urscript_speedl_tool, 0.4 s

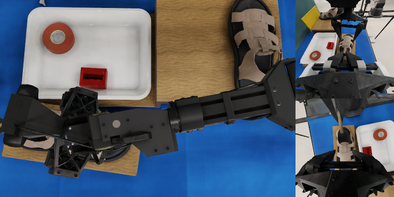R -152 622 66, -46 88 8, 19 1 98, 64. L -252 587 74, 86 50 4, 4 2 -100, 3. Camera 777, 2 98 21, 100 -2 0

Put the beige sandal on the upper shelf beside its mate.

speedl(in_tool([0.000, 0.000, 0.026, 0.00, 0.00, 0.00]), a=5) # right
rq_move(3) # right
speedl(in_tool([0.000, 0.000, 0.000, 0.00, 0.00, 0.00]), a=5) # left
rq_move(255) # left
